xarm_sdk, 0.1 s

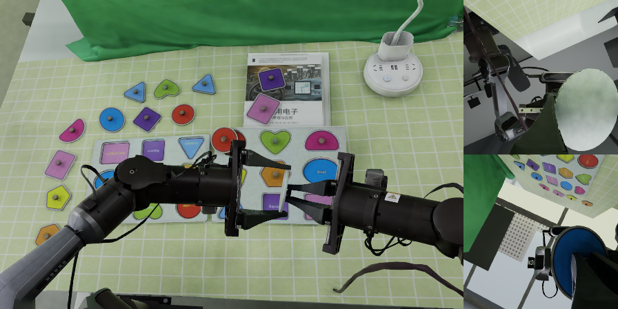R 189 -23 271, 31 89 -33, -89 15 -42, 12. L 194 1 271, 6 -95 -30, 91 -7 41, 66. Camera 1 -5 837, 41 13 -90, 6 -99 -12
right.set_servo_cartesian([188.5, -22.6, 271.4, -127.6, 57.6, -52.1])
right.set_gripper_position(101)
left.set_servo_cartesian([194.5, 1.1, 270.9, 126.3, 59.4, 36.0])
left.set_gripper_position(559)

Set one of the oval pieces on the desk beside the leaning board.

right.set_servo_cartesian([187.3, -22.3, 271.2, -127.6, 57.5, -52.0])
right.set_gripper_position(61)
left.set_servo_cartesian([194.4, 1.1, 271.2, 126.1, 59.3, 35.8])
left.set_gripper_position(720)
